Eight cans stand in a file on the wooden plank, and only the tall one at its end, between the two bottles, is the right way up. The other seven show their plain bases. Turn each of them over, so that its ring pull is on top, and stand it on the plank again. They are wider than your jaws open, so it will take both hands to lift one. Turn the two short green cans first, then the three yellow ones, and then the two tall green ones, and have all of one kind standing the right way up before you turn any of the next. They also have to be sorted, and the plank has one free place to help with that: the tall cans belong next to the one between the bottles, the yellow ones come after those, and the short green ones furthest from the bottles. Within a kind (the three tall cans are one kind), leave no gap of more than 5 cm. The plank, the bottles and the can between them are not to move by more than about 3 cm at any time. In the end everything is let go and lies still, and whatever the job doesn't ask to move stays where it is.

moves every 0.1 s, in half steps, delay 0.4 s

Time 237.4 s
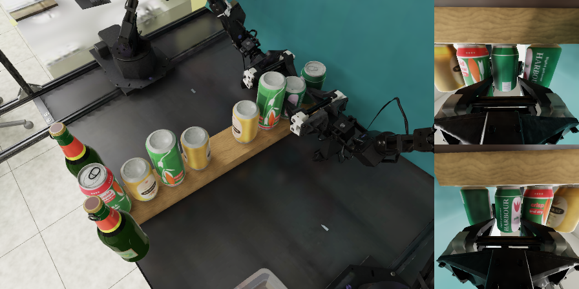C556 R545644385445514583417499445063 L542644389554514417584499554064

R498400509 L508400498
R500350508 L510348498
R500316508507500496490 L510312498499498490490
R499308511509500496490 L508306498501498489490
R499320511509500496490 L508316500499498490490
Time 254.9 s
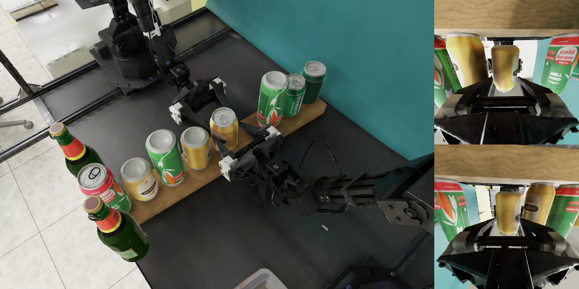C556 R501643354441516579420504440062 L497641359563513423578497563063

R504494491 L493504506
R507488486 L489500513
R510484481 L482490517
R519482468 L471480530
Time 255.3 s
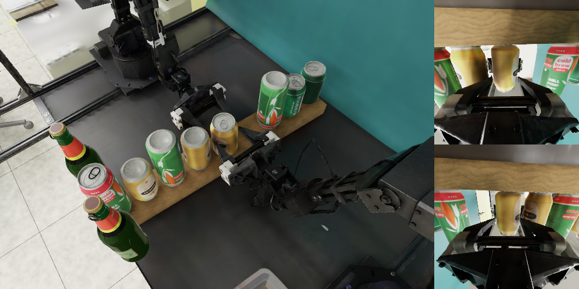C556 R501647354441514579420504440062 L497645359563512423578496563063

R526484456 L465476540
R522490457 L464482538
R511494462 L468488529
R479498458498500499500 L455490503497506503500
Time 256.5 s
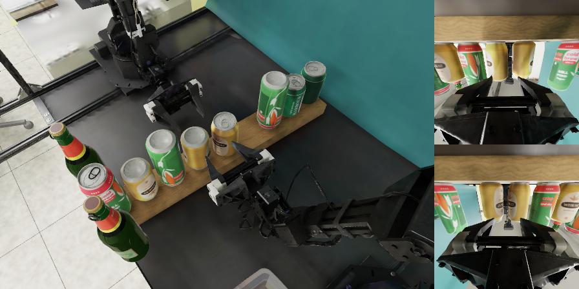C556 R494642339445513582417500444063 L478642360555514418583497556063

R489508490 L499496504
R487508491499496494500 L497496503
R489508490499496494500 L497498503
R492506492
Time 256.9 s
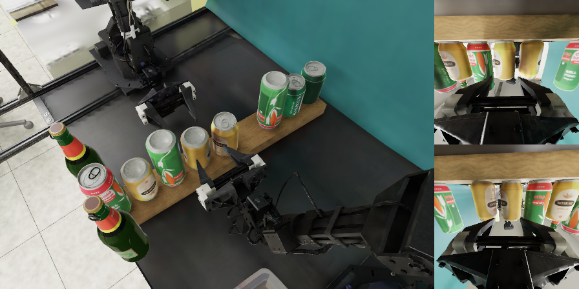C556 R491641337446513584416499446063 L475642358554514417584497554063

R495504495
R495500497
hold
hold
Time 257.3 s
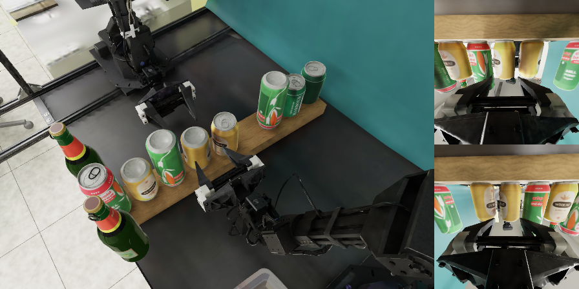C556 R490642337446514583416500445063 L475642358554514417584497555063

hold
R489498513 L509498485
R478498526 L517498471
R475500539 L528500458
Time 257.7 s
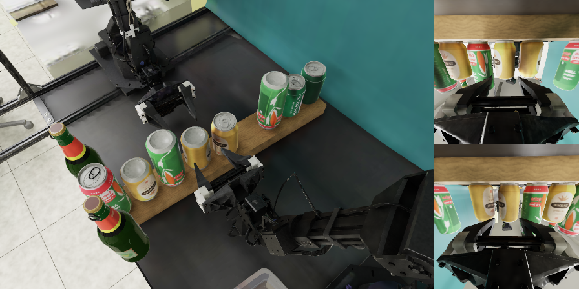C556 R489642336446514583417500445063 L474642359554514417584498554063

R477508547 L533504450
R480512542 L532510457
R487514536 L530516465
R491512523 L523512478
R495510512 L516510483
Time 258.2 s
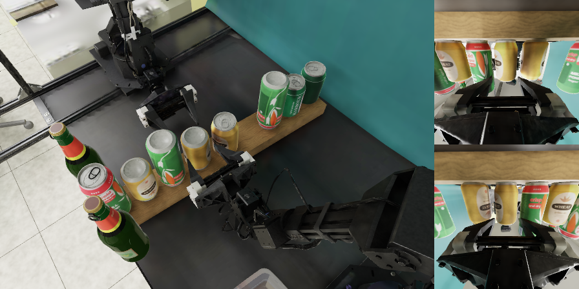C556 R485642340445515582417500444063 L476642354554515417584498554063

R499506504 L509502487
L508496492
R504502501499502502486 L506496492498500500486
R504502501499502502486 L505496495498500500486
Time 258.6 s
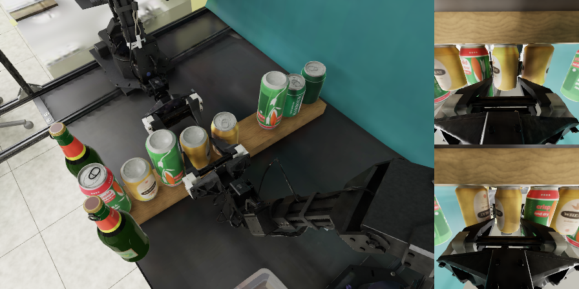C556 R482644345445514583417501445064 L479644350554515417584498554063

R504502499499500502487 L505496495498500500487
R505502497 L503496495
R504478501 L507472494
R501454504 L508448490
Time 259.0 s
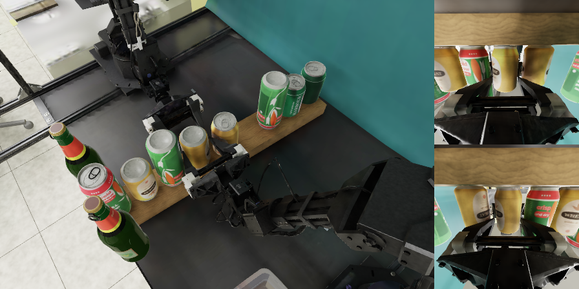C556 R482644346445514583417501445064 L480645350554515417584498554063

R503398503 L510392489
R503350503 L510344489495500495490
R500320502507500496490 L510316489497500488490
R500314502512500491490 L507308488503500481490
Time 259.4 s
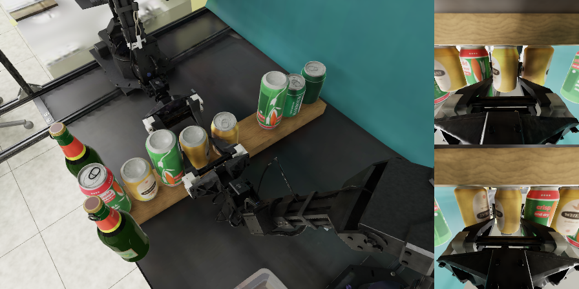C556 R482644346445515582417501445064 L480644350554517417584499554063

R496320499525500471490 L504314484515500463490
R493330496538500455490 L499324482525502446490
R485374491551498435490 L494368477539502426490
R483414490562498420490 L491408473549502411490
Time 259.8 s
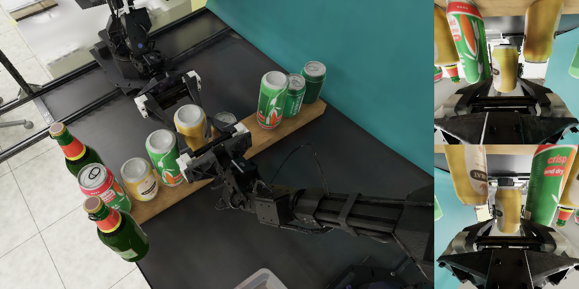C556 R482622346446517583417505445064 L480623350554518418584494554063

R483458490567498408490 L489452474559502400490
R485484491570500401490 L492480475564502397490
R491504496571500399490 L495498479568502394490
R494510500574500396490 L496508483569502391490
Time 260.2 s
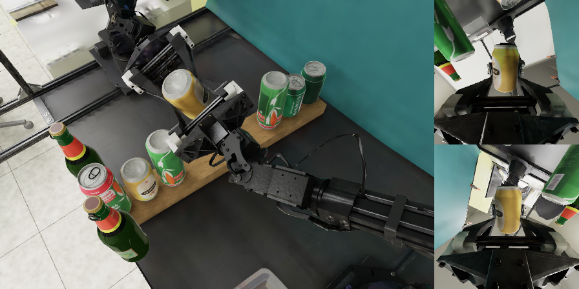C556 R482599345452514587428550452064 L479600350560515421573450546063

R503518505576500394490 L504514491570500389490
R510520506575500392490 L507516494572500388490
R513518509577500391490 L514516498572500388490
R519518511575502392490 L517516502572500388490
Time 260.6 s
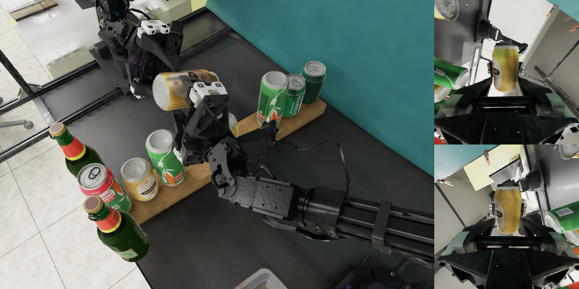C556 R479596343457505590477596484064 L477597347565506425524404514063

R524512512576500394490 L520514505572502388490
R526510514576500394490 L522512507572502388490
R523514510567500406490 L520518507562500403490
R518522508558498421490 L516528506555502416490
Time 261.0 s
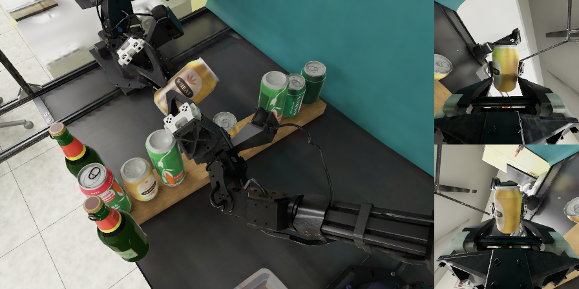C556 R479600343455494589543586528064 L477600347565495424458414470063

R514526505541498444490 L513530503538502441490
R511526501528498464490 L511532501525502461490
R506516499514498484490 L505520497513502480490
R503502497507498494490 L501510496506502490490
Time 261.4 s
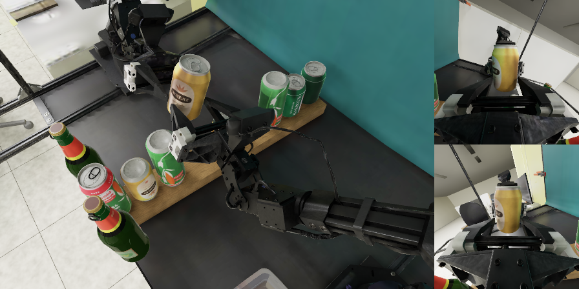C556 R482603345448488585581526553064 L480603349559488420420474445063

R501498496 L500504494
R501494496 L501502496
R501496498 L501502496
R501496498 L503502495
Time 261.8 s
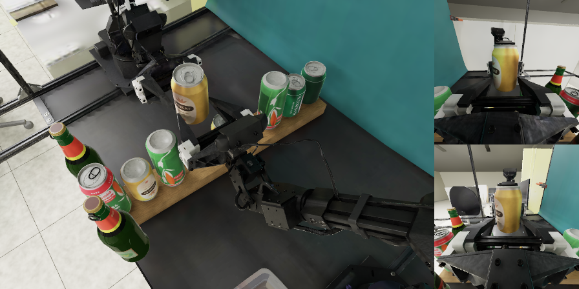C556 R484608345445487583583501555064 L481608350556487418417500444063

R501496498 L501500496
R501494498 L501500496
R502492500
R502492500 L501498498
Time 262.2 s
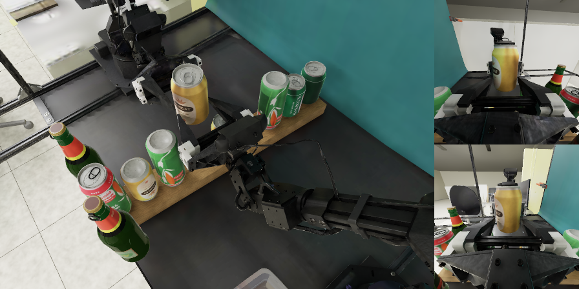C556 R484608345445487583583500555064 L481608350555486418417501444063

R500494500
R500492500 L501498498
R500492500
R500494500 L501496498
R502492501
R500494500
R502494501
R500494500 L502496500
R500494502
R502494501
R500494502 L501496498
R500496502
R500494500
R500518498 L498522499
R497542495 L493544498
R499588494 L494588501
R500624498 L493624506
R501646498 L494642510
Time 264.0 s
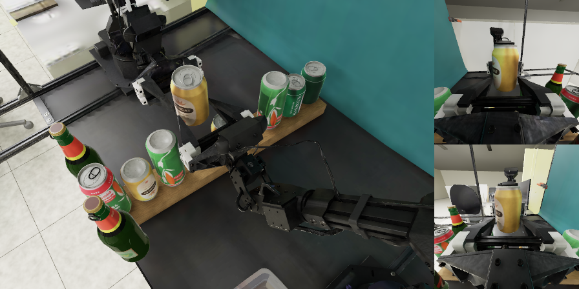C556 R484608345445487582583499556063 L481608349555486418417502444063

R502650500 L495648512
R502632501 L495632514
R504614501 L495614514
R504586501 L493588512
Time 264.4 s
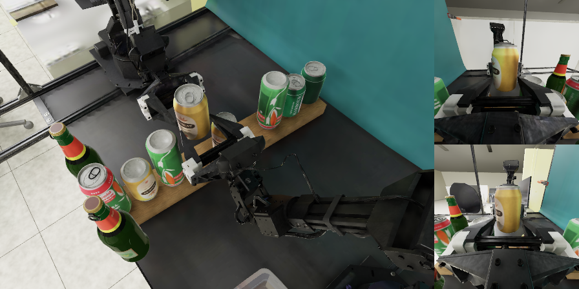C556 R484622344445486582583499556063 L481622348555484418417502444063

R504570499 L494570510
R504552499 L497552511
R504542499 L497542511
R502532501500502502504 L495534512503498503504
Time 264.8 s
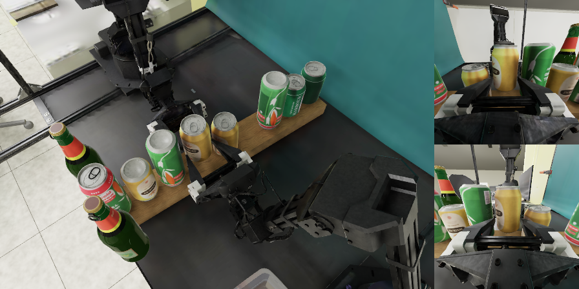C556 R484644344444487582583499556063 L481644348555485418417502444063

R502530500 L495530512
R504514499500502502514 L493514514503498503514
R506500499 L492500517
R508488492 L489486521
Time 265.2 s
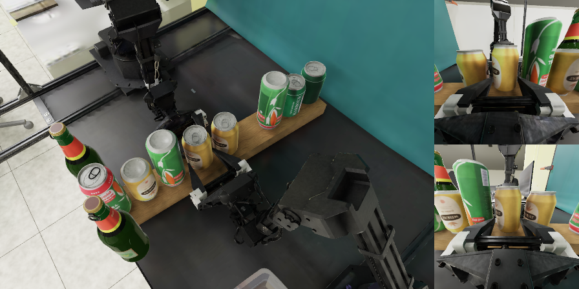C556 R484652344444487582583499556063 L481652348555484418417502444063

R513480486 L487470528
R525468469 L477452539
R534466454496502493500 L469444549
R530472455494500491500 L466446546500500502500
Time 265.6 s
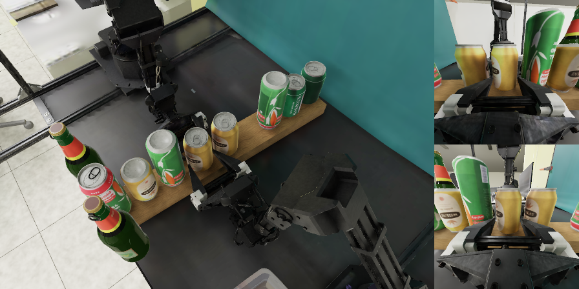C556 R484653344445484582583500556063 L480655349555485418417502444063

R523478463494500491500 L471452539
R492496461489494488500 L453466510508508506500
R461506454486488485500 L436478485513514509500
R423522435480478478500 L405496460519524511500
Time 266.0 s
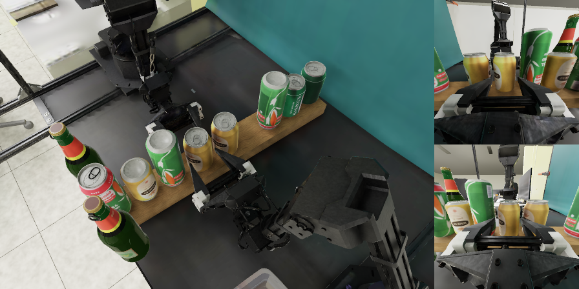C556 R486644339444482581582501557063 L477648353555486417417502445063

R399532427477472475500 L387510445524530512500
R397540429479472476483 L389526446523528510482
R408550439482474480483 L406530450519524510482
R438552460487482483490 L438528467512516505490
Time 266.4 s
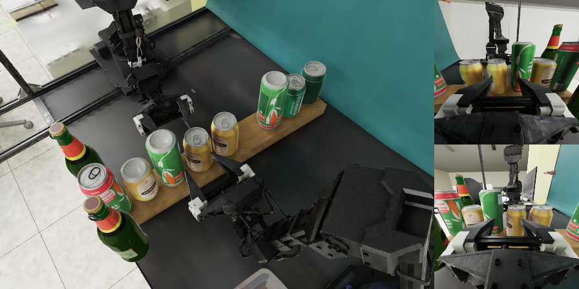C556 R482640332439488578579501562063 L469643351549491413413502450063

R460560473490488484500 L462528479509508504500
R484552488493496487500 L484520494505502503500
R497538495496500491500 L494508501
R501530498496502493500 L501500506
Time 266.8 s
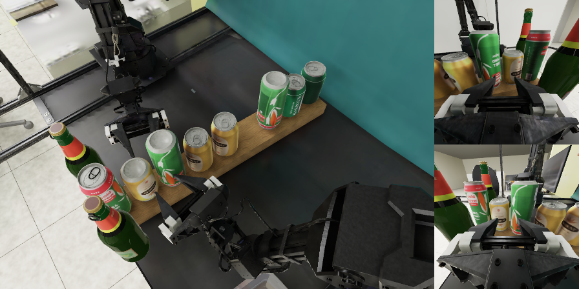C556 R464643320426502567567501574047 L449648341533506406405502467046

R502528500498502492500 L502498508
R504530499498500492500 L502494508
R504528499498500492500 L504494507
R504522501498502492500 L503496505
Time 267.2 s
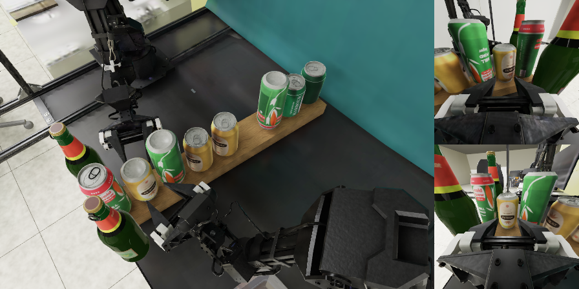C556 R460647318423505564564501577047 L446651339530509405405502470046

R504514501 L501496506
R502508500 L501498506
R502506500 L501500506
hold
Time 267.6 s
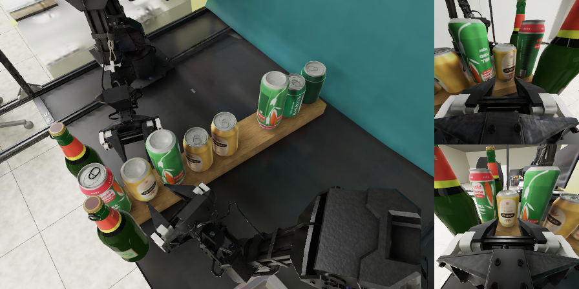C556 R460649318424507564564500577047 L446651339530509405405502470046

hold
hold
hold
hold
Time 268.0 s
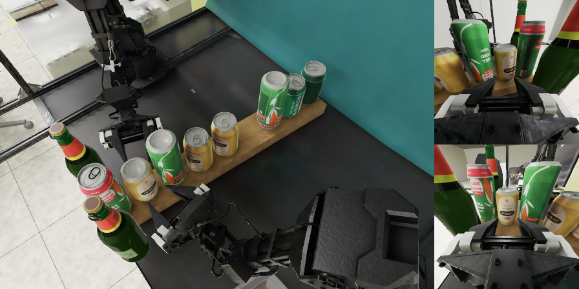C556 R461650318424508565565499576047 L446651339530509405405502470046

R493504504503500505500 L502504491495500497500
R484510508507500511500 L506508482489500497500
R475510517512500515500 L507520471484500496500
R473512523513500519500 L511518462480500493500
R477506524513500519500 L514518465482498494500
R483506523510500516500 L516516473484498496500
R492498525507504513500 L513512480489498497500
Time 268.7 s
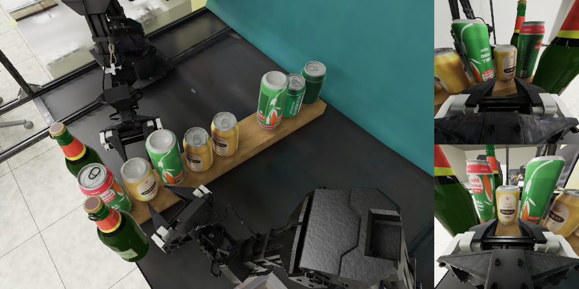C556 R459652319424505565565498576047 L446652338530505405405502470046

R497496521504506509500 L513508486493496498500
R505494519501510506517 L515506494498492499518
R511492520501514504517 L520506499500488500518
R514492521501516504510 L521504501498484500510
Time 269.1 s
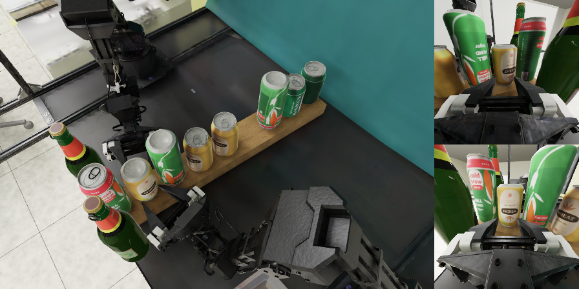C556 R455655321423494564564498577047 L447654334531494405405502469046

R515492525501518504500 L521506501500482500500
R512494522500518502500 L518506499500484498500
R512494522500518502500 L518504497500484500500
R510494522500512502500 L517506496500488500500
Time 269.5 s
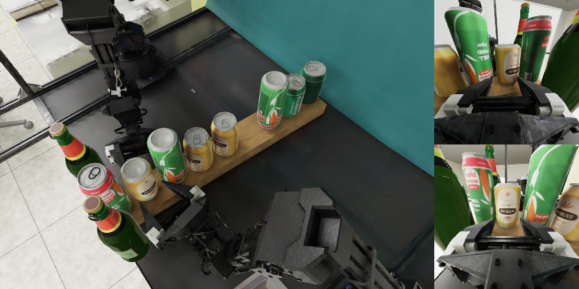C556 R456655322426492567568499574062 L450654334535492407406502465062

R508492525501508504500 L517506496500492500500
R508492523501506504500 L517504496500494500500
R508494523500506502500 L517506494500494500500
R508494523500508502500 L517506496
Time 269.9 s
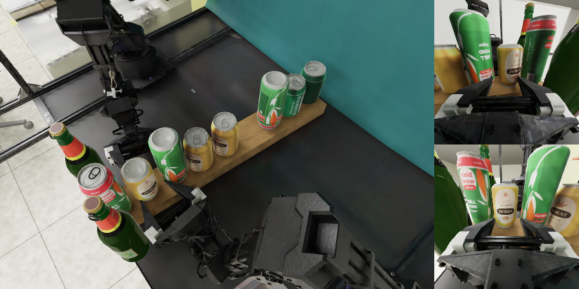C556 R457655323431492572573499569063 L450654334541492409409502459063

R508494523500506502500 L517506494
R507494521500506502500 L517504494
R508492523501506504500 L519504495500494500500
R508492523500506502500 L517504494
R508492523500506502500 L517504494
R508494523500506502500 L519504495500494500500
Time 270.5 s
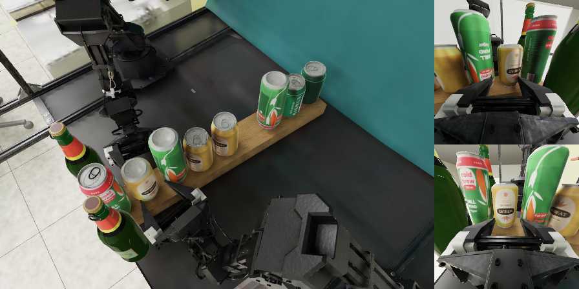C556 R457655323432492573573499568064 L450654334542492409409502458063

R508494523500506502500 L517506496500494500500
R508494523500506502500 L517504496
R508494523500506502500 L519504495500494500500
R508494523500506502500 L519504495500494500500
R515494527500506502500 L524504498500494500500
R520492530500506502500 L529504501500494500500
R527494532500506502500 L535506507500494500500
R533492539500508502500 L542504510500492500500
R535494540499508502500 L542504512502492500500
R536494542499510502500 L543508514502490500500
R532492537499510502500 L538506513502490500500
R532492535499510502500 L534506512502490500500
R529494524500510502500 L524506512502490500500
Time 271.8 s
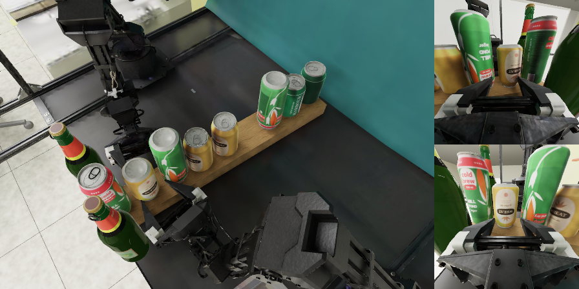C556 R457655323431491571572498570064 L451654334540491409409501460063

R526492512500510502500 L512508515502490500500
R516492504499510502500 L500506508502492500500
R501490496499508502500 L486506502
R496490493 L484508496
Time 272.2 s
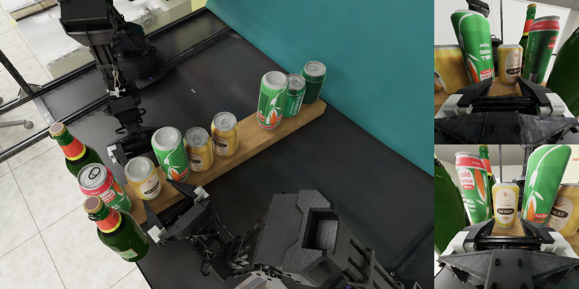C556 R458655324430491571572499570064 L452654335540491409409501459063

R492488492 L484508494
R492488494 L493508496
R493488496 L497504497
R495490495 L497504497
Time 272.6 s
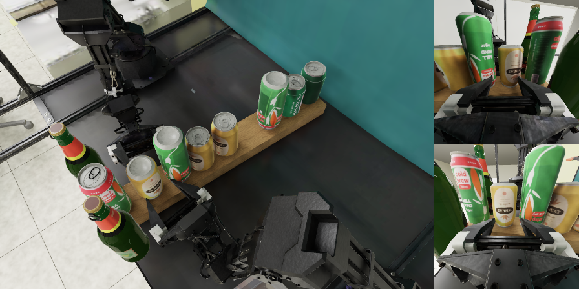C556 R460656324434492575575499566064 L452654336545491411411502455063

R495488495 L497506495
R495488497 L497504495
R495490495 L497506495
R495488495 L497504495
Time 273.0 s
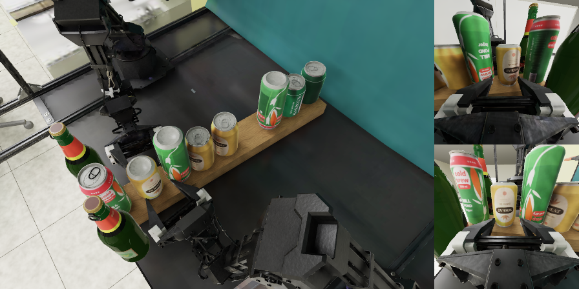C556 R460656324435492575576499565064 L451654336545492411411502455063

R495488495 L499504496
R495490497
R498492499
R498494500
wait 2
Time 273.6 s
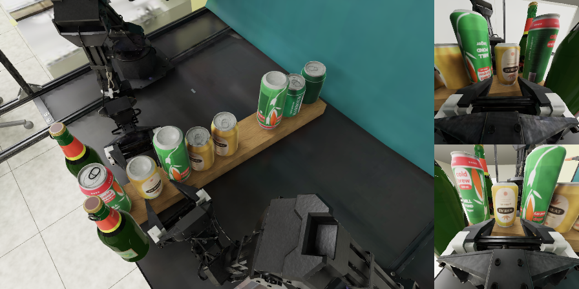C556 R459655323435492575575500566064 L451655335544492411411502455063

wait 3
R495500497500498500500 L499500494500502500500
R490500492500494500500 L497500486500506500500
R485500500 L501500481
R484502510 L507500480
R486504518 L515498478
R488506524 L517498477
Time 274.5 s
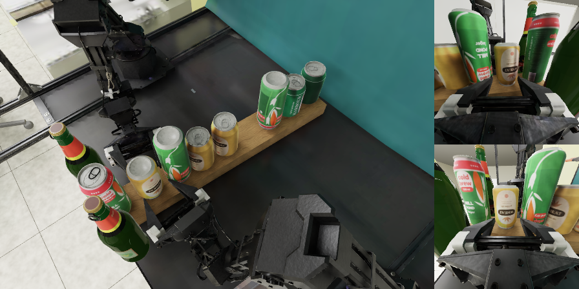C556 R459654323434491574575500566064 L450655335544492410410502456063

R491508521 L516500483
R493514512 L513500488
R500514508499500496486 L507498494498500500487
R503516505499500496486 L508498498498498500486
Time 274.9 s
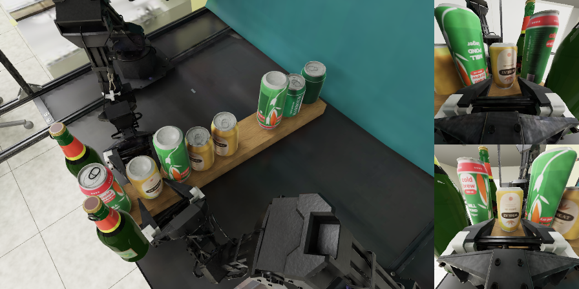C556 R455653324432490573573501568064 L451655331542492409409502458063

R505518505499502496487 L506498500498498500487
R507516502 L505500505
R505492505 L506474500
R502468508 L510450498
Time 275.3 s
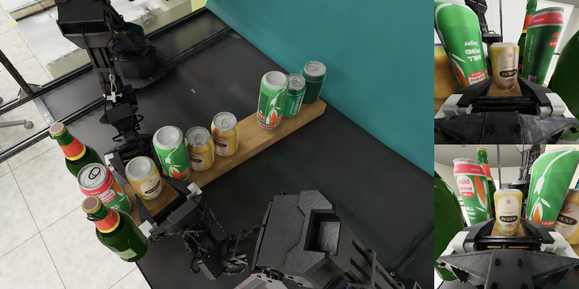C556 R454652325432490573573501568064 L451655330541492409409502458063

R504412509 L510394499
R504362509 L512344499
R506332509 L512316499494498500490
R507328511 L513312501494498500490
R505338513 L513322501492498502490
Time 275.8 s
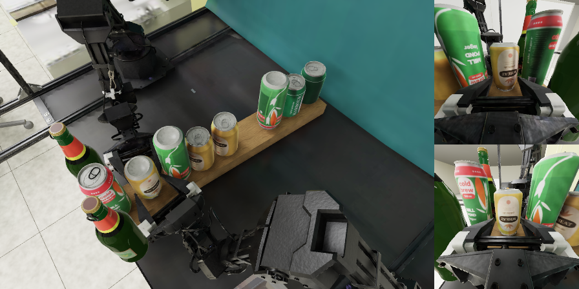C556 R454649325432492573573499568064 L451652329541494409409503459063

R505352511 L511336503494498501490
R510392514505500495490 L517376504499498494490
R515424519510500489490 L522408507501498487490
R535462532523500467490 L543446522516498467490
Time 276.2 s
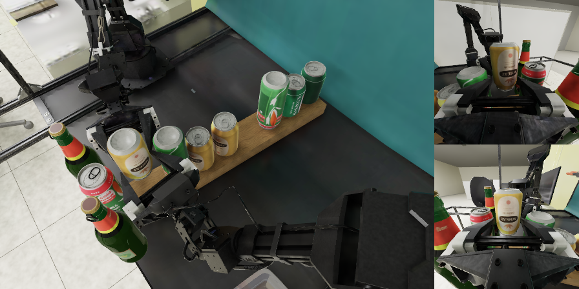C556 R454622325432492573573499568064 L451625329541495409409504459063

R553480544536500449490 L560462534528498449490
R582488563553500424490 L588472552546496424490
R601496579563500407490 L606480566561494408490
R611494587569502398490 L616480573569494400490
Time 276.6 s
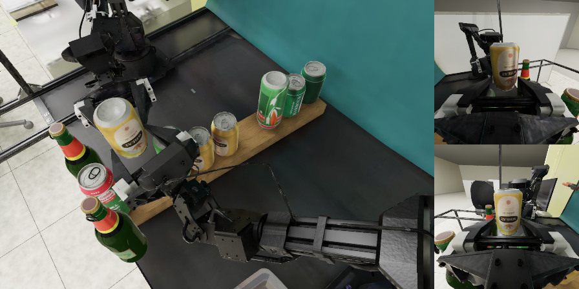C556 R456605326431493572573491568064 L453607331541495409409511459063

R614490590572502395490 L616480573572494397490
R611482587574502396490 L611470569571494397490
R608476582575502398490 L605466564572494397490
R602470575577502399490 L598464559572496397490
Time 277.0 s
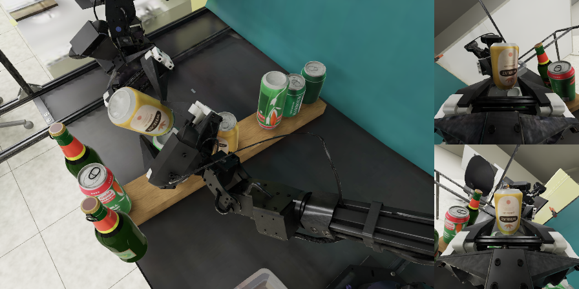C556 R468601334428502569553438558064 L467603339540503408429564471063

R595464573577500399490 L591458557571498397490
R589462566578500401490 L584458553571498397490
R584460561578500401490 L579460550571496399490
R579460556579498405490 L572464546572496401490
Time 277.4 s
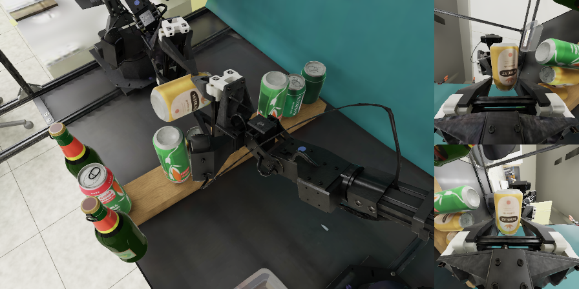C556 R487600346433516573495402518064 L485600352549516414487599511063

R576460553579498407490 L569466544570496403490
R567478545570500420490 L561486538559498417490
R559494538562500435490 L556506533550498429490
R540512527542500456490 L538522521533498452490
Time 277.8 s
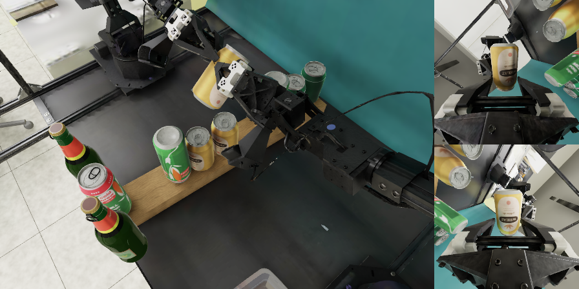C556 R502598357444521580435429473064 L500596362562519424547569555063

R526524520527500470490 L525534516522498472490
R512520513513500486490 L513534511512496489490
R507516513505500495490 L508524508
R504510509 L506520507
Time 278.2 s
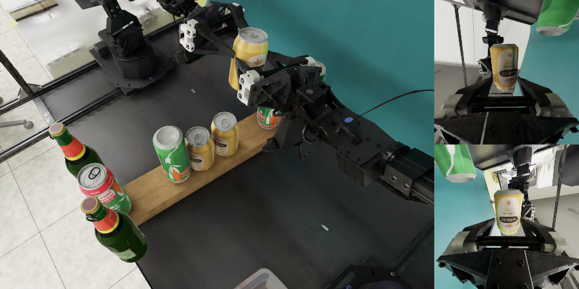C556 R513595364451513586413486452064 L510593368570511430569511571062

R502510510 L506518507501498506490
R502510510 L506516507501498506490
R502508510 L506516507501498506490
R502508510 L506516507
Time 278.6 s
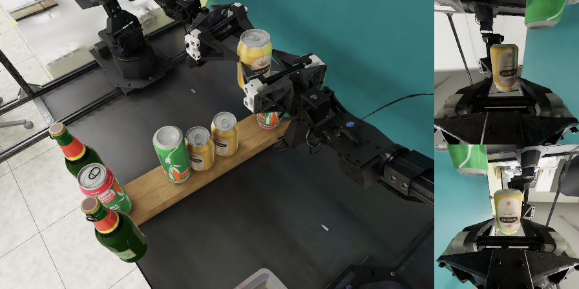C556 R515597365451510587413499451064 L512595369572507431570499572062

R502506508 L505516505
R501506506 L503512503
R501502506 L504510501
L502506500
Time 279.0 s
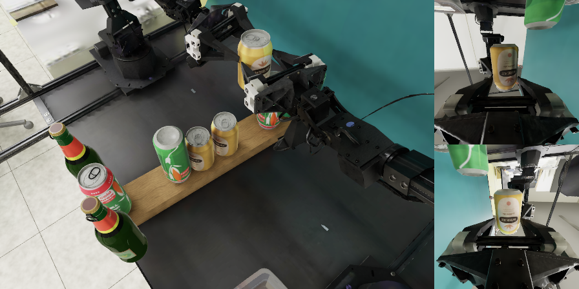C556 R515597365451510587413499451064 L512595369572508431570499572062

L502506501
L502504500
L502504500
L502504500
